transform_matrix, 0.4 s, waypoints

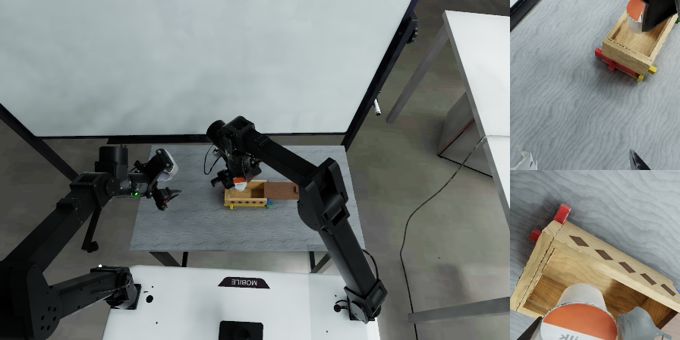R 319 27 56, 0 0 -100, 55 -84 0, 43. L 279 210 106, 42 -56 -71, -79 -61 0, 58. Camera -86 -24 817, 51 1 -86, 4 -100 1
right matrix: 0.838 0.546 -0.003 0.319 0.546 -0.838 -0.002 0.027 -0.004 0.001 -1.000 0.056; gripper: 0.043
left matrix: 0.436 -0.795 0.422 0.279 -0.566 -0.607 -0.559 0.210 0.700 0.005 -0.714 0.106; gripper: 0.058

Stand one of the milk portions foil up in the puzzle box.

right matrix: 0.837 0.548 -0.005 0.316 0.547 -0.837 -0.009 0.026 -0.009 0.005 -1.000 0.059; gripper: 0.039
left matrix: 0.436 -0.795 0.421 0.280 -0.565 -0.606 -0.560 0.210 0.700 0.006 -0.714 0.106; gripper: 0.059
